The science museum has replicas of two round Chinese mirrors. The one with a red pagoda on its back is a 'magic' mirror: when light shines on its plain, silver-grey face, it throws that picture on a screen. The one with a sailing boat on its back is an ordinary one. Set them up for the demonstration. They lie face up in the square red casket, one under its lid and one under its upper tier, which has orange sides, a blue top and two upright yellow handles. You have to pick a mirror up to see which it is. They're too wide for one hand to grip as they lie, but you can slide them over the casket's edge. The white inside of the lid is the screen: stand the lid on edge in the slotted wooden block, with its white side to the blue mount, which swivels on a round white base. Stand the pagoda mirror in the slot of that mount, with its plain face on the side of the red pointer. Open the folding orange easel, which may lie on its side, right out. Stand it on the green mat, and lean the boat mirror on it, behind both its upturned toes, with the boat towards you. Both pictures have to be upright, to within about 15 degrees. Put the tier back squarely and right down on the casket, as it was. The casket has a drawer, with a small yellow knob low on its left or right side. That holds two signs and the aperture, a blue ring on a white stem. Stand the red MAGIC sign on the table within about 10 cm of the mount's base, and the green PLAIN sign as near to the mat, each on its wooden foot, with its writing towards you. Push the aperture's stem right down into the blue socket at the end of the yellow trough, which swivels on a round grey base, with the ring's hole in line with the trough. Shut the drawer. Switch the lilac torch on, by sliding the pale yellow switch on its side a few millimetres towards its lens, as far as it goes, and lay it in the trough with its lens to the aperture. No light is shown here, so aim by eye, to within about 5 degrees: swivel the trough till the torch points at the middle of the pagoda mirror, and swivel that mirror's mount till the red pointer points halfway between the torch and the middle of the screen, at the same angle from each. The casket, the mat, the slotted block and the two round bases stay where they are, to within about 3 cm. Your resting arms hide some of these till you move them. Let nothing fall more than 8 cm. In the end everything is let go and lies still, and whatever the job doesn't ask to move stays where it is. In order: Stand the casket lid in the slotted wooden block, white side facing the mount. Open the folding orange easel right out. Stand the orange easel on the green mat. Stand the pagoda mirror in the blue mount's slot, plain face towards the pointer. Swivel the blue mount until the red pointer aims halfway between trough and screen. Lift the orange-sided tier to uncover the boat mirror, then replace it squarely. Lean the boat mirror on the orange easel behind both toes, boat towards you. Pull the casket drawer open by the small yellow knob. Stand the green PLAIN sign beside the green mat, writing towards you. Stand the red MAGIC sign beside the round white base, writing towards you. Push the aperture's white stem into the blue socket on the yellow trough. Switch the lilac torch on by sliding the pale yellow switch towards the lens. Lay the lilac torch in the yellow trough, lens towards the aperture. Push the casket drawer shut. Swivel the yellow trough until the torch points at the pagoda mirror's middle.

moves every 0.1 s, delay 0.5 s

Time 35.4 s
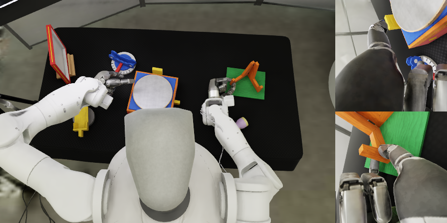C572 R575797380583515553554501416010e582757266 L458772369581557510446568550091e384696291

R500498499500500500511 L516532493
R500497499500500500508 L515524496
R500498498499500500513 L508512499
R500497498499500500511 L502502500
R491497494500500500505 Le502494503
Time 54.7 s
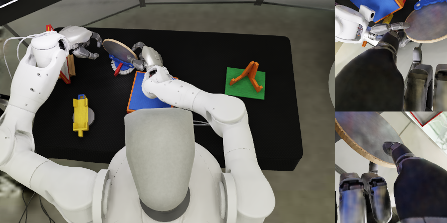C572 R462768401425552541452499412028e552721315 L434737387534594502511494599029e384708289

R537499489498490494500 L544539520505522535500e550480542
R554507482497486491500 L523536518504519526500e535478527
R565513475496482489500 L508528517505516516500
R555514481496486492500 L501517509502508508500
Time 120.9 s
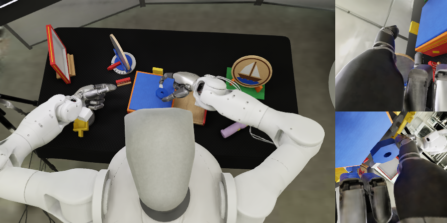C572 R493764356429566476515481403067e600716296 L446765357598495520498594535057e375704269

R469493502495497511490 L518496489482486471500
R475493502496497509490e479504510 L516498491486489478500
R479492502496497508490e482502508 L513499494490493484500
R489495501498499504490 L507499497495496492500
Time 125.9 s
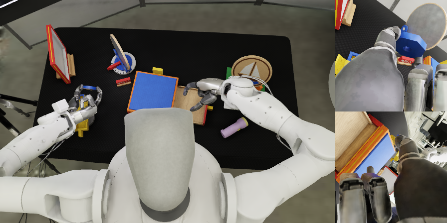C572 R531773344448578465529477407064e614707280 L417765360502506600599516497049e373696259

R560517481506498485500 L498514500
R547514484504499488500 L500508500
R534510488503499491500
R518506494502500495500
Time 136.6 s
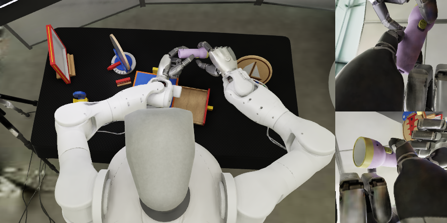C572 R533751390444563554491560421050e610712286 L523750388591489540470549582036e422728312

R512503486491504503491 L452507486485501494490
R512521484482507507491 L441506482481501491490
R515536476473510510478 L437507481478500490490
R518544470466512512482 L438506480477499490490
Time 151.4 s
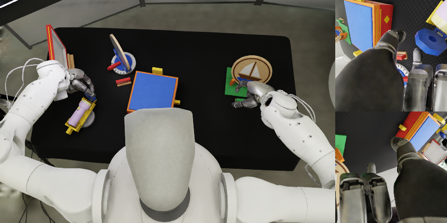C572 R569760346454589501468485406052e623697249 L422776358548577457466561571032e379703281

L495499496
L496500496
L497500496
L497500496
L500499500
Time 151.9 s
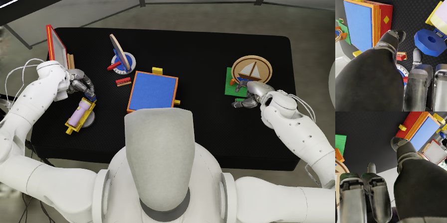C572 R569760346454589501468485406052e623697249 L421775358548577457466561571032e379703281

L502499504
L502499503
Le500495502
hold
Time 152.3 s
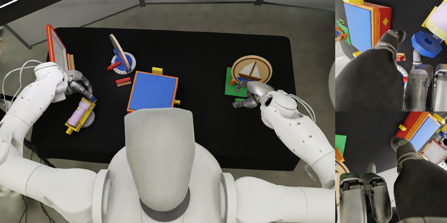C572 R569760346454589501468485406052e623697249 L420775356548577457466561571032e378702279

hold
hold
hold
hold
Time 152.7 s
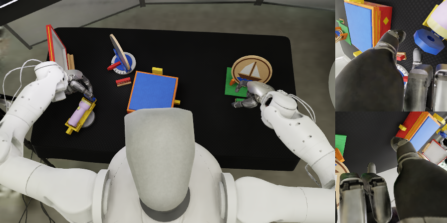C572 R569760346454589501468485406052e623697249 L420775357548576457466561571032e378702280

hold
hold
L501487501
L502474503
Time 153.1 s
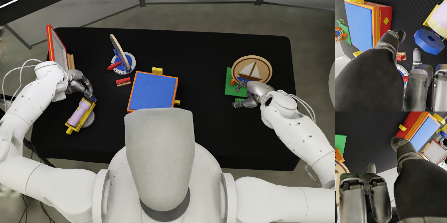C572 R569760346454589501468485406052e623697249 L420775357548577457466561571032e378701280

L503467498511511502516
L505464492522522505516
L501472490519519505510
L498481490513514505505
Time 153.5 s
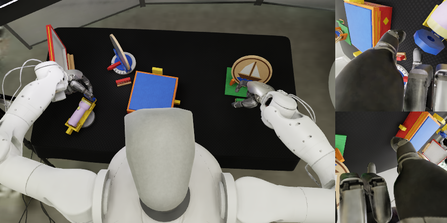C572 R569760346454589501468485406052e623697249 L421773357548576457466561571032e378700279

L498491494507507503500
L499498499
hold
hold
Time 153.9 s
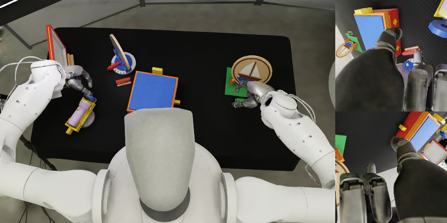C572 R569760346454589501468485406052e623697249 L422759355534588466482541589046e375697273

hold
hold
hold
hold
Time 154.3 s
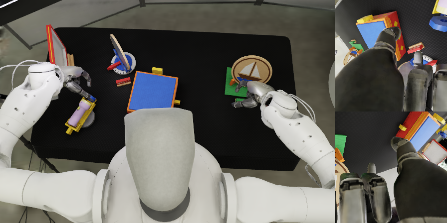C572 R569760346454589501468485406052e623697249 L422756354530590470486535592047e374695268

hold
hold
hold
hold
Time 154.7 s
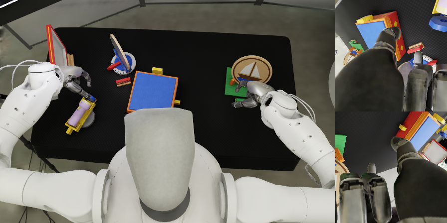C572 R569760346454589501468485406052e623697249 L422757354530590470486535593047e374695268

hold
hold
hold
hold
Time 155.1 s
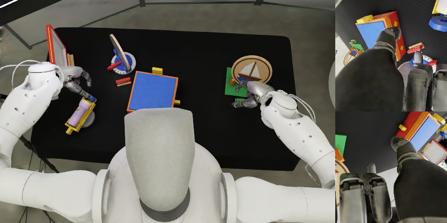C572 R569760346454589501468485406052e623697249 L422757354530590470486535593047e374695268

done
